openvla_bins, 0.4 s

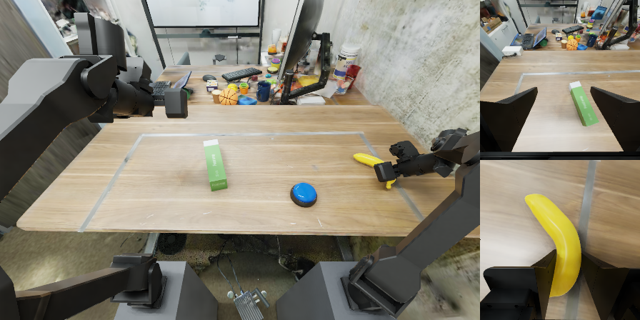R 542 42 676, -5 20 98, 98 -18 9, 30. L -207 -132 469, 4 -15 99, 100 1 -4, 86. Camera 545, -1 -69 -73

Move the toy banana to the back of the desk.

121 116 121 128 128 128 0 128 128 128 128 128 128 255
